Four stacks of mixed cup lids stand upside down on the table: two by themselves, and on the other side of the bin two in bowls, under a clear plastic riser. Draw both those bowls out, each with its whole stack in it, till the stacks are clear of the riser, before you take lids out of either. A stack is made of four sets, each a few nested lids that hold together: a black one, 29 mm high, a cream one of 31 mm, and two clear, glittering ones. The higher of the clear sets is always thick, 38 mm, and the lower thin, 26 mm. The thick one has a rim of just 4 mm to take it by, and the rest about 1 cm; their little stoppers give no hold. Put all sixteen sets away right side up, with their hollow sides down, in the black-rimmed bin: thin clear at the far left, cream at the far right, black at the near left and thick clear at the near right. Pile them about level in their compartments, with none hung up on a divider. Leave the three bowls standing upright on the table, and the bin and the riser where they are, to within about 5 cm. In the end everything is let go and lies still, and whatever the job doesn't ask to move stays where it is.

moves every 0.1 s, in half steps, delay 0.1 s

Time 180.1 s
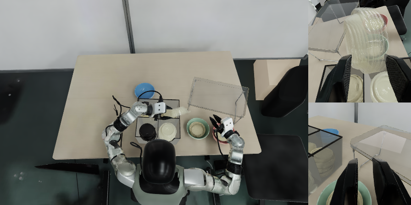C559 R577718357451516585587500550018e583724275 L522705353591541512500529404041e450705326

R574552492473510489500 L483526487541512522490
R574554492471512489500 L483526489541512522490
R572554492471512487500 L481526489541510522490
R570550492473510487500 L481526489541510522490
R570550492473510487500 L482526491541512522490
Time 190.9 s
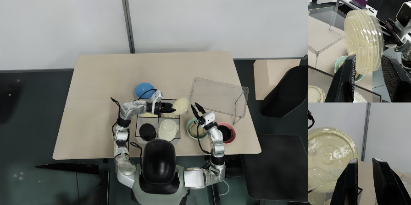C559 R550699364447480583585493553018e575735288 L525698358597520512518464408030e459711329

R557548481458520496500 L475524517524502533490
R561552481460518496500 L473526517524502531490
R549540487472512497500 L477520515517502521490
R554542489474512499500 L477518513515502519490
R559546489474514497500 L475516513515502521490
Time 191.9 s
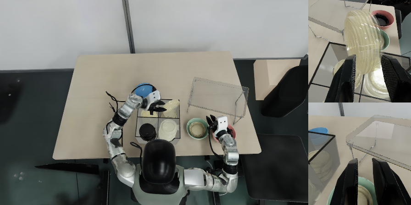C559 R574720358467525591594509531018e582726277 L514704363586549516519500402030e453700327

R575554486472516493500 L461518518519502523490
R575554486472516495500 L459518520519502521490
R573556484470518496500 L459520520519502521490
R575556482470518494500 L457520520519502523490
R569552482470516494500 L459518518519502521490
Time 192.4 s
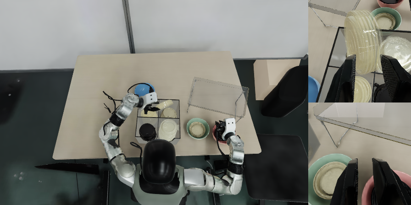C559 R588731355478545587598512519018e585722275 L506708365578559520514515402030e449698325

R571554482468516494500 L455520520521502523490
R573554482468518494500 L453522522523504525490
R563544485472516495500 L459524520517502521490
R561542483470518496500 L457526520517502523490
R557540483468518494500 L457526520519502523490
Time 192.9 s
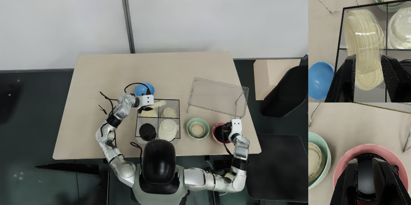C559 R601742352488564576599511506018e586716278 L498712368568568526506531405030e446697323

R551536481472516493500 L461524518517502521490
R545534480470516494500 L469526516517502519490
R541528482472516495500 L471526514517502519490
R537524484472516495500 L471524516517502519490
R531522480478512495500 L479516513513500513490
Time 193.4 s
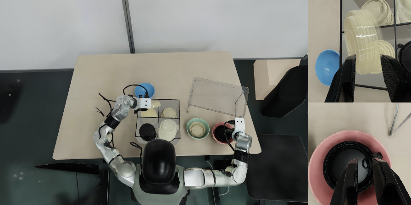C559 R609749350497577563599509494018e587712284 L492718371559574533497542409030e444698321

R525516481480510495500 L485514511511500511490
R521510485482510495500 L486516509511498511490
R519506489484510495500 L486518509511498511490
R519508485482512495500 L486518509511498511490
R519508485482512495500 L486516509511498511490
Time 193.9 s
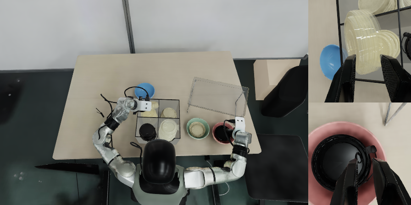C559 R611752349501585553599506488018e586710290 L490721371552577537491548413030e443699320

R517506487484510495500 L488514509511500509490
R515508485488508497500 L490510509506498506490
R511506487494506498500 L492504508
R510500491 L492500506
R508498496 L492500506
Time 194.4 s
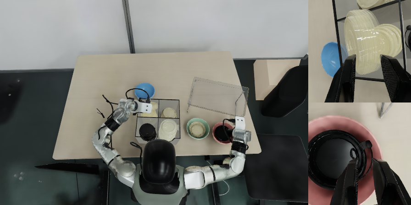C559 R613753348505588546599503484018e586709293 L489724372549578539487551415030e442699320

R508498496 L494500506
R508498496 L492498506
R506498496 L494498506
R504498498 L496498504
R504498500
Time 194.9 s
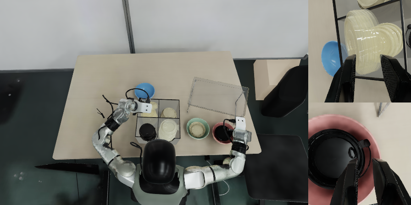C559 R613753347505589546598503483018e586709292 L489724372549578540488552415030e442699320

hold
hold
hold
hold
R500518504 L502530504
R498540504 L506560506502500502490
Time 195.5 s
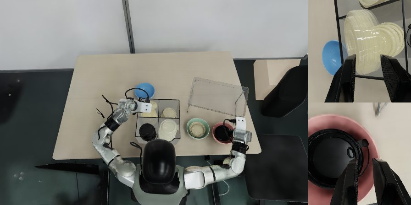C559 R614753347506589546598503482018e586709292 L488724373548577541489552415030e442700320

R498548506 L510568505
R498542502 L512550503504504504490
R500534502 L510532503
R498526500498500500483 L506518502
R498516500498500500483 L506510500
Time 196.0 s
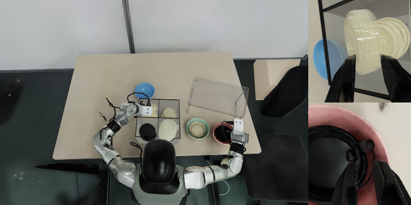C559 R614760348506588547598503483013e585713293 L489735374547577543489553416030e442704320

R498510496498500500493 L504502502500504500514
R496510496 L504500504
R496506496 L504500502498502500508
R496502496 L504498500
R496472496 L498486492
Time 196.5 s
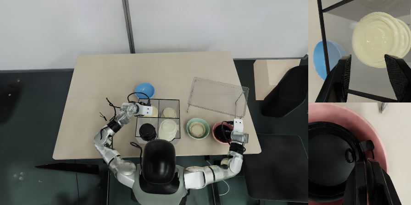C559 R614761348507588547599502483003e585713293 L489735375548577542489553416041e442705320

R496442496 L489476487
R486424507510492505499 L495466482489500489500
R475426513523486511499 L509460482479498477500
R457428524533482512499 L525458481470496470500
R448422535537480512499 L533458482468494468500
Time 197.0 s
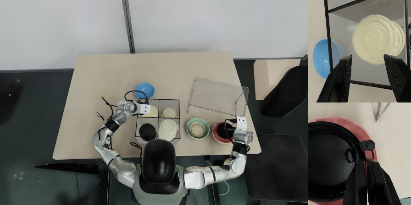C559 R613750348504586551599504486003e586708291 L488730373552577538493548413040e442703320

R454436534530484508499 L531470484477498475500
R456436530526484507499 L533470482479498477500
R449436527526484507499 L537464480477498475500
R453444522524484505499 L537466480479498477500
R447444523526484505499 L539466480477498477500
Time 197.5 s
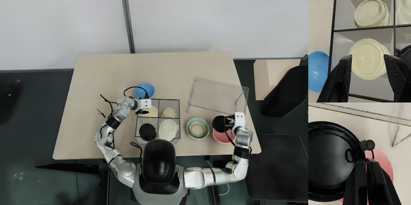C559 R604737354493574567599510499003e587708287 L494723370564572527504532405040e444701322

R439444525526482507499 L541464478477498475500
R443448521524484507499 L539466478479498477500
R441448519524484505499 L539464478479498477500
R435444521526482505499 L541462478477498475500
R437450519522484505499 L537464480479498477500
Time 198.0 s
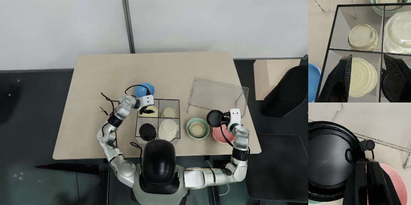C559 R594727359485561578599511511003e587710287 L501716367574564519512516402040e447700324

R435450517524484505499 L535464478479498477500
R431452516524482505499 L537462476479498475500
R437456513522482505499e498508504 L535466478479500477500
R435456511524482503499e498506504 L533466478479500475507
R427454514526482503499 L533466478477498473507
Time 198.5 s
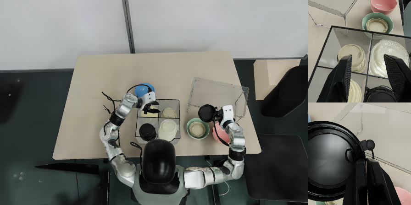C559 R581717364475547585597509523003e586713289 L508709364583554513516499401041e450700326

R431460512522482505499 L529468478481500477500
R430458510524482505499 L527472481479500475505
R428462510524482503499 L527472481477498473500
R432468508522482503499 L525476481479500477500
R432466508524482503499 L523474481479500475500
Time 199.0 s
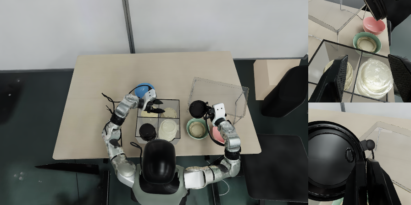C559 R567708367465532588593505536003e584717293 L513704362591539510519481404050e452702327

R432470506524480503499 L521478483479500475500e514526507
R438472505522482503499 L519480483481502477500e514526505
R448476503520484501499 L515480485485500479507
R456480502518488501499 L511482489487500481507
R460482502518488501499 L515486485487502481500
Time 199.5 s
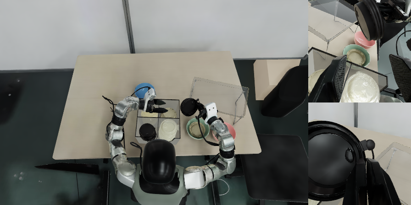C559 R555703369454518587589500546003e582720296 L515701361596525509518465408055e454707327

R464484502516488501499 L513486485489504485500
R474488501512492501499 L511490487491504488500
R478490499512492501499 L511492487491504488500
R478490499514490501499 L511494487491502488500
R478490499514490501499 L509494487489502487500
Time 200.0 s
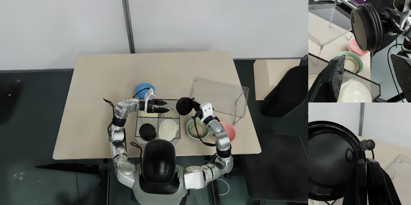C559 R549700369449509586586495551003e581722297 L517700361598516510516456412057e455711327

R478492499514490501499 L511490485491504486500
R478494497514490501499 L511490485491504484500
R484496499510492501499 L511492487493506488500
R490496499506494502499 L509494485498506494500
R494498498 L507494488
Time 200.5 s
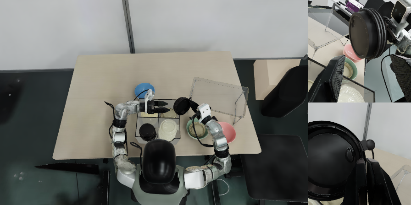C559 R546699369444502583583490556003e579725296 L517699361599509510513448416057e456715327

R496498498 L507494488502506498500
L507496488500506500500
L507496488500506500500
L507498488
L506500492
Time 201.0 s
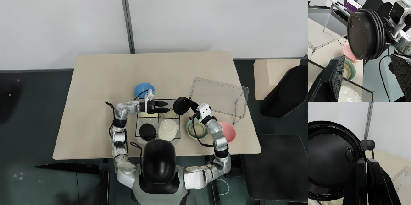C559 R545699369444501583582490556003e579725297 L518699360599508509512448416057e456715327

L504498496
hold
hold
hold
hold
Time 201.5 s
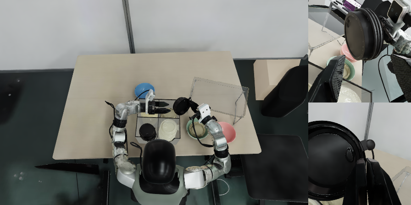C559 R545699369443501582582490556003e579725297 L518698359599508508511448415057e457715327

L526500499502492504500
R500500500 L554498495505484510500
L550492491504488508500
L526494499502492504500
L506496504502496500491
L504498502502498500491
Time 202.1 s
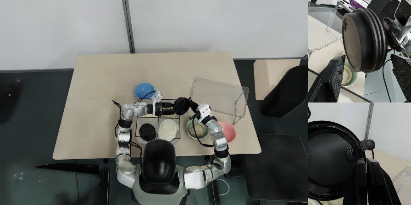C559 R545699369443501582582490557003e579725296 L526699358598513514519450416055e462716329

L500498502502498500460e490494499
L500498502500498500460e488494499
L500498500500500500465
L502496500500500498466
L500496500500500498466
